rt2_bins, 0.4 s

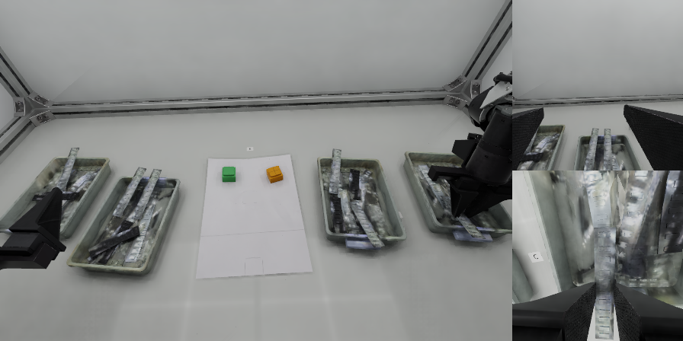R 290 -408 47, -25 5 -97, -18 -98 0, 19. L 240 284 206, 100 -5 0, -5 -100 1, 88. Camera 35 -21 456, 69 0 -73, -3 -100 -3

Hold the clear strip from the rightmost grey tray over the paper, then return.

0 133 162 156 126 121 129 236 128 128 128 128 128 128 0
